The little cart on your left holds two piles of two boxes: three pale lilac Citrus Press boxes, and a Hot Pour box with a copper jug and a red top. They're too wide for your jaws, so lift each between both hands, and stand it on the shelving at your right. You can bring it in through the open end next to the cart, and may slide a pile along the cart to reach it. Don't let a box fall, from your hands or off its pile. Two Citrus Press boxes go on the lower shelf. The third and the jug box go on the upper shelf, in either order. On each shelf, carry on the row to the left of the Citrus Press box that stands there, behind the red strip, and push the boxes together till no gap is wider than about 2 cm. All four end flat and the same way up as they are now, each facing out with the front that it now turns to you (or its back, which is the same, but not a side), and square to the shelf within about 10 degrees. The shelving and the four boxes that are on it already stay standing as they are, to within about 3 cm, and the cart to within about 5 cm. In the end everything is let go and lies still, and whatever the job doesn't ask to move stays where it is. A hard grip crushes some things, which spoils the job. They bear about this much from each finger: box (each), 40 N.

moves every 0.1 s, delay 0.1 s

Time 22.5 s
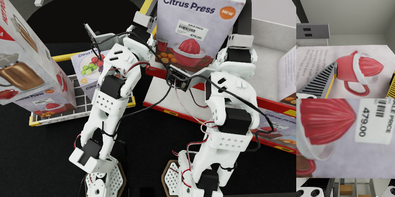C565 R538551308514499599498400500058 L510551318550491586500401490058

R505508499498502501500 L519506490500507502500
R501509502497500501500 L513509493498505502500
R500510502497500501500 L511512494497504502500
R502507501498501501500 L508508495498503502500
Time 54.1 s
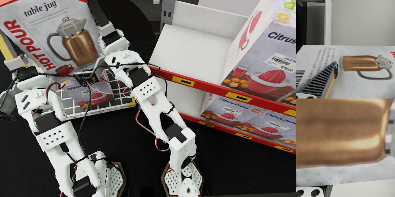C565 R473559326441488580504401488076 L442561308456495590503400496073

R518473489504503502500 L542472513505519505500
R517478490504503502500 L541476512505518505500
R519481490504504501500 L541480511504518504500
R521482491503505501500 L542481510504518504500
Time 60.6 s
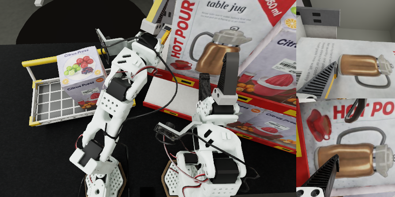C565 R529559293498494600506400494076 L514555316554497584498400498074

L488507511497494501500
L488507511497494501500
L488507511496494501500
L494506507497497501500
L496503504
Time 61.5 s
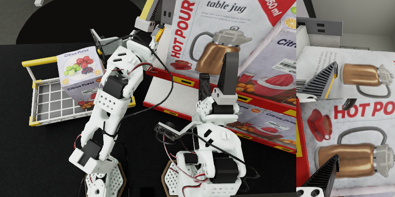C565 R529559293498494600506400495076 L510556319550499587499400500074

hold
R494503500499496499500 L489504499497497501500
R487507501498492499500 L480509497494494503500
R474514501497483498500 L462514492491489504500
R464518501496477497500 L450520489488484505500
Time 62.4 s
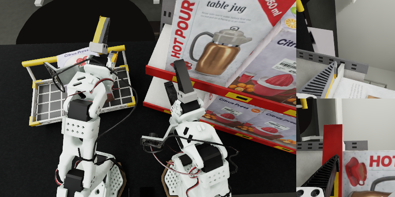C565 R510572296462507592501400508070 L482569313517525595502403525069

R458536516495484494491 L448532477492476500492
R459539517495487494494 L450533476493475500494
R464542516496490495495 L454535476493474499495
R467543516497492496500 L456536476494474499500
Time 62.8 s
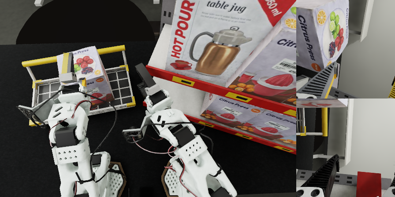C565 R494586304446515583493401514061 L461582303483535592491406534060

R473544513498494498500 L462539478493477500500
R476544511499495498500 L467541481492481501500
R481541506499496499500 L478544487489489502500
R485538503500496500500 L487547491485496502500
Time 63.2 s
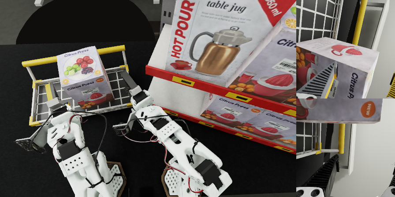C565 R484602310441516579491401514059 L446599295457546578477411540059

R490528501 L495536496488501502500
R493519499500498500500 L500523499492503502500
R495507499 L501510500496503502500
R496502499 L501502500
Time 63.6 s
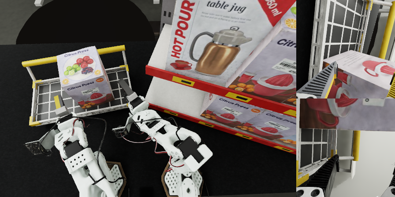C565 R482613311439517577490401514059 L444613293456557570478418553059

R496497499
R496497499
R497497499
R497497499
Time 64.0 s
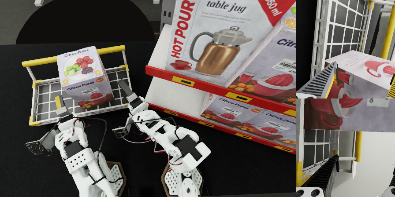C565 R481613311439517577490402514059 L444613293456557570478418553059

R498498499
R498498500
hold
hold
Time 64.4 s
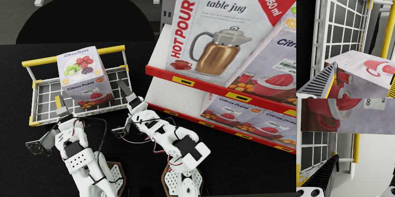C565 R481612310438516577491401513059 L444613293456557570479418553059

hold
hold
R499500502 L495501503502498500500
R497501505 L491501507505496500500
R494500510 L488504512507496500500
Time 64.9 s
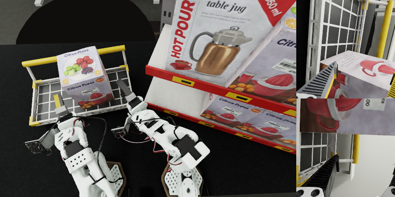C565 R480612311438515577491401512059 L443612295455553572481416550059

R492501514499501499500 L487505517510497502500
R492501515 L491505518511499503500
R493500515 L494505517511501503500
R493501514 L498503516512502503500
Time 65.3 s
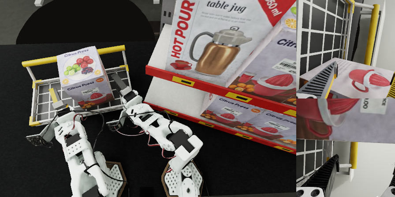C565 R476612316438515577491401512059 L438612301450537578486408536059

R493501514 L501503516512503504500
R495501512500501500500 L503503512510503503500
R497501510 L503503508508502502500
R496502505 L506501506506503501500
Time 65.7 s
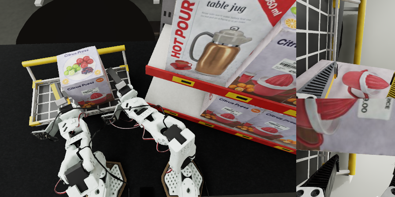C565 R473611320438514577492401512059 L437612307450520584494402520059

R494501500499499500500 L509502504502504499500
R487501493499495499500 L517501504501507498500
R480501488500493499500 L525501504500510498500
R482501488500493499500 L524501503500510498500
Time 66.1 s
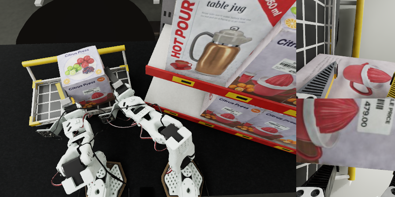C565 R470611320436515576492401512059 L441613308455517588496402517059

R482501487500493499500 L522500504501510499500
R483499487500493499500 L518498505501508499500
R485495487500494499500 L515495505501507500500
R485485486502493501500 L513484506503506501500
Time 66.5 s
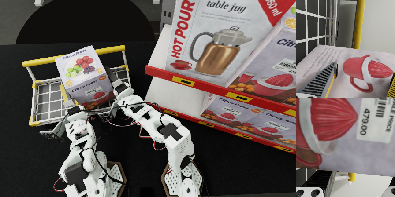C565 R470611321437515576492401512059 L443613307458518589494402517059

R485477486504493501500 L513476506504506502500
R485470485506493503500 L512468506507506503500
R485465485507493504500 L512464506509506503500
R487471486507494503500 L514471507508507503500
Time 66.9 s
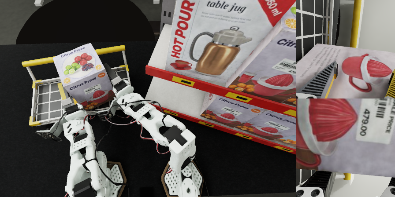C565 R470607321437516576491401513058 L444608306458519589493402518057

R489480487506494502500 L516479508507508503500
R501487490504498502500 L527486511505513502500
R512490492504501501500 L536490513503518501500
R517491494504503501500 L541491515503520501500
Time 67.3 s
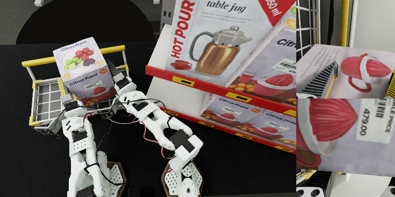C565 R474603321439514578492401511058 L447604308463516592496401515057

R519490496504504501500 L543489515504520501500
R521489497504505501500 L544490515504521501500
R522490498504506501500 L545490514505521501500
R517490498505505501500 L540491512505518500500
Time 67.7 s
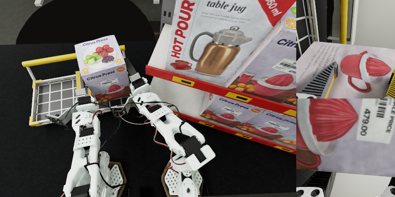C565 R487603322450514585494401513058 L459604312482516597499401516057

R512490498505503501500 L534491509504515500500
R501490497505500501500 L524491506504511500500
R493490496505497501500 L517491503504507500500
R490491495504496501500 L514491502504506500500
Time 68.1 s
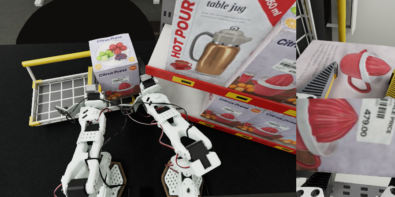C565 R494603323457513589495401513058 L466603315492515599501401515057

R490492495504496500500 L514492502504506500500
R490491495504496500500 L514492502504506500500
R490491495504496501500 L514492502503506500500
R491493495503496501500 L512493501502505500500
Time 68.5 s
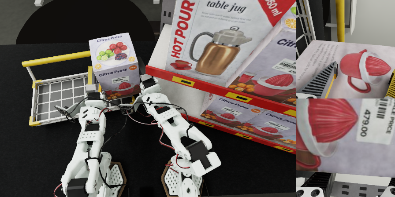C565 R494602323457512589495401511058 L466603315493514599501401514057

R492496496502497500500 L510495501502504500500
R492496496502497500500 L510496500502504500500
R492497496502497500500 L510497500502504500500
R491496496502496500500 L510496501502504500500
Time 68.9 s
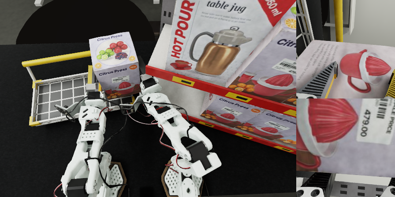C565 R494601323457511590496401510058 L466602315493514599501401514057

R491497496501496500500 L510496500502504500500
R492497496501497500500 L510497500501504500500
R492497496501497500500 L510498501501504500500
R491497496501496499500 L510497501501504500500
R491497496501496500500 L510497500501504500500
R492497496502497500500 L510497500501504500500
R491497496501496500500 L510497501501504500500
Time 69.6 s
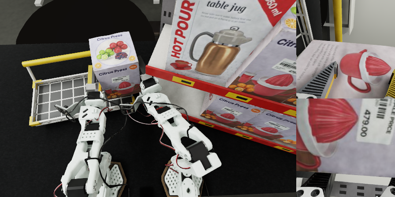C565 R494601323457511590496401510058 L466602315493513599501401513057

R498497494501499500500 L516497502502507500500
R506497493502501500500 L523497503502510500500
R519498491502505500500 L535498505501515500500
R527498489502508499500 L543498506502518500500
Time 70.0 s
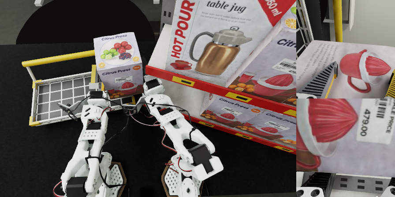C565 R498601322461511591496401510058 L470602316499513599502401513057

R532497488502510499500 L549498505502520499500
R534498488502511499500 L551499504502520499500
R532499488501511499500 L550499501501520500500
R529499489501511499500 L548499497501518500500
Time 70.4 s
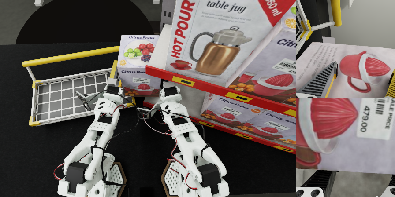C565 R514601318478510597498400509058 L485602320520512597504401511057

R530499487502512500500 L548499493501519500500
R533500485501514499500 L551500489501520500500
R534499485501515500500 L551500486501520500500
R534499484501516500500 L549499484501519499500
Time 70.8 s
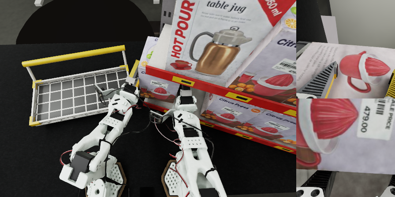C565 R528602312498509600500400509058 L499603319538512592506401510057

R528500486501514500500 L544500484501517500500
R522500489502512500500 L538500484501515500500
R513503493500507500500 L527503487500511500500
R506506497499503500500 L520506489500508500500
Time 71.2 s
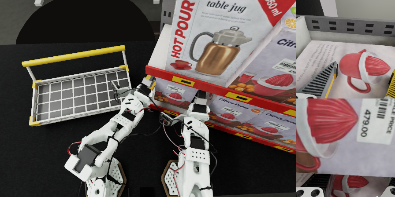C565 R538602307517509598501400509058 L511604317551512585508401509057

R503515499495501501500 L515514492497506501500
R502521500493501501500 L512521493494505503500
R502519501494501501500 L509518494495504502500
R503515500495502501500 L507514495496503502500
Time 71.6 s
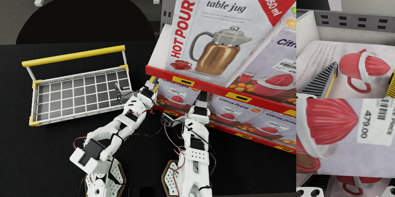C565 R540607306520512597502401512058 L512608317553515584509401512057

R509513497495505502500 L500511499496500502500
R516510495495508502500 L493510503496497502500
R516510495494508502500 L492508504496497501500
R513508495494507502500 L490507505497496501500
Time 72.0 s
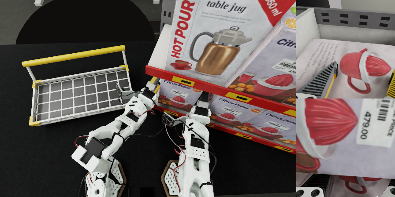C565 R542608306523512597503401512058 L513609316554515583509401512058

R509509496489505504500 L490506505497496500500
R508507496486505506500 L492505506497496499500
R506503492485504507500 L491504507497496498500
R504504489483504507500 L491504508497495498500
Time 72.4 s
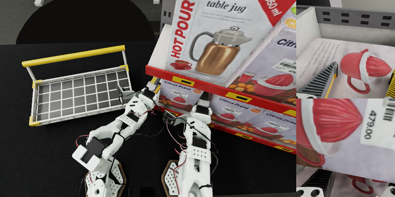C565 R542611306523529593507404528058 L514609316554515583509401513058

R502502484483504507500 L491503508497495497500
R500502479482504508500 L491503508497495497500
R498501473483504508500 L491503508498495497500
R496502470483504508500 L491503508498495498500
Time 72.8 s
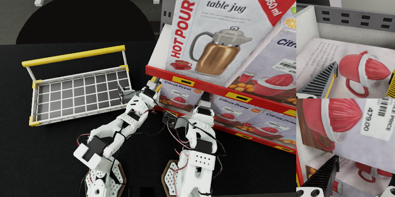C565 R541611299520553582514415551058 L514609317554515583505401514058

R489498470486499506500 L492503507498496499500
R481494471489493505500 L494503506497497499500
R484495480493492503500 L500504503497499499500
R487497488496492501500 L506504500498502500500
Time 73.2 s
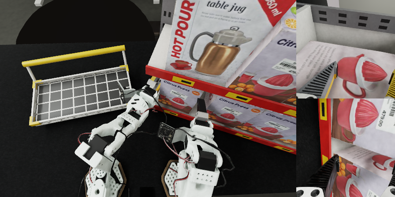C565 R535610288510568573516427566058 L515608318554513583502401514058

R494500494497496501500 L515505496497505500500
R501502497498502501500 L517506496497505500500
R504504498497504501500 L513506497497504500500
R504504498497504501500 L508506499497502501500
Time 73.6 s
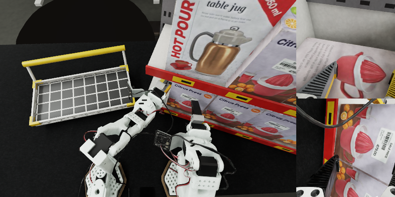C565 R531608286504568573510427568058 L522607316561512578503401513058

R504504498497504501500 L503506501497500501500
R504504498497504501500 L501506501497500501500
R503503498497503500500 L490506503497496501500
R503502499 L480505507497493501500
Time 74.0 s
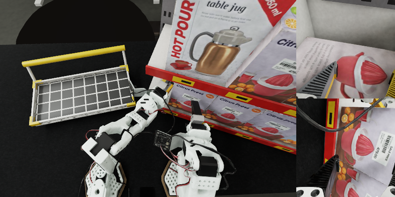C565 R531608286504569572510428568058 L523608316562512577503401513058

R501501499 L483506506497494501500
L487506506497495501500
L488507507497495501500
L488506507498495501500
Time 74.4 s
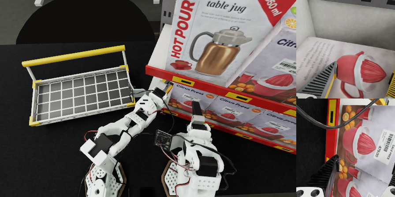C565 R532609285505569572511428569058 L523607315562513577503401514058

L488506507497495501500
L489506506497495501500
L491504505498497500500
L495503503
L497502502
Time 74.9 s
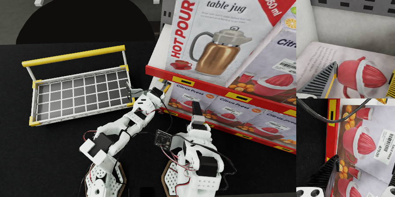C565 R532609285505570572511428569058 L521608317560514579503401515058

L498500501
hold
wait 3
L494500496498499503500
L489500491495499507500
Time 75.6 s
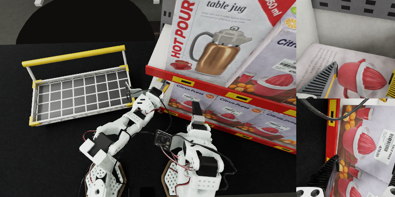C565 R532609285505570572511428569058 L519609317559515580503401517058

L479500482492498511500
L471498475491498513500
L468499472493498513500
L470499472495498510500
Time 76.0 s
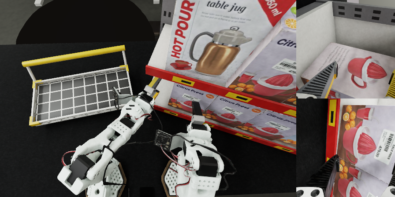C565 R532609285505570572511428569058 L510609309552534578516406530058

L473501475498498508500
L476500478501498506500
L484500486502498504500
L491500492502499502500
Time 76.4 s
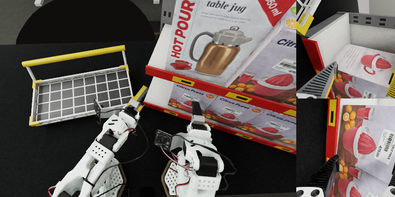C565 R532609285505570572511428569058 L499609299546541579524409534058

L495500496
L498500499
hold
hold
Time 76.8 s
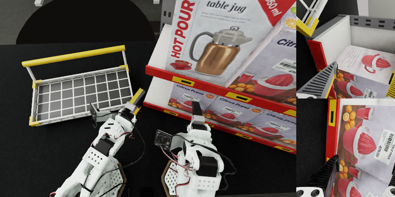C565 R532609285505570572511428569058 L498609297545541580524409533058

hold
hold
hold
hold
hold
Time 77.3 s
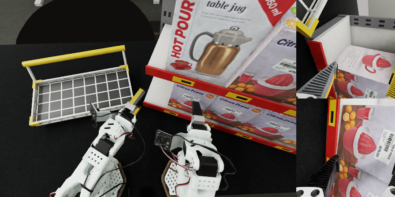C565 R532609285505570572511428569058 L498609297545541580525409533058

hold
hold
hold
hold
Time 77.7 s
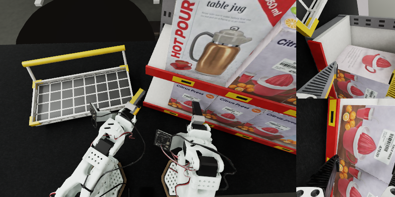C565 R532609285505570572511428569058 L498609297545541580525409533058

hold
hold
hold
hold
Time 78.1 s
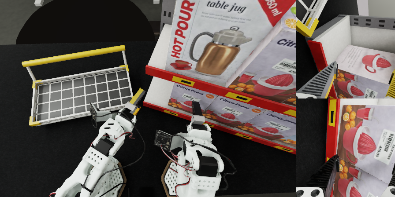C565 R532609285505570572511428569058 L498609297545541580525409533058

done
